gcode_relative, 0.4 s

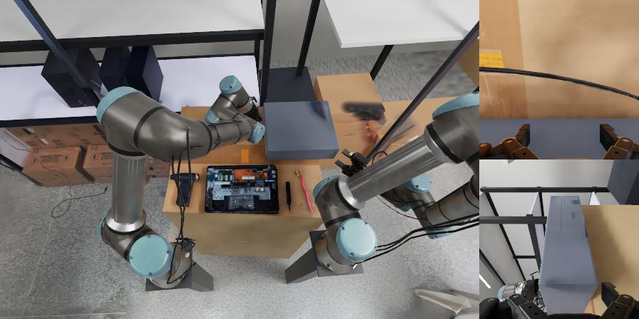R 377 -404 45, 74 68 0, 1 0 -100, 87. L 545 -88 45, -3 -42 -91, 100 -5 0, 88. Camera -143 40 1021, 48 -2 -88, -7 -100 -2

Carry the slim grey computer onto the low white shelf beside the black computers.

T1 G91 G1 X3.0 Y2.5 Z0.2 A0.0 B0.0 C0.0 S87.6
T2 G91 G1 X0.6 Y1.0 Z1.8
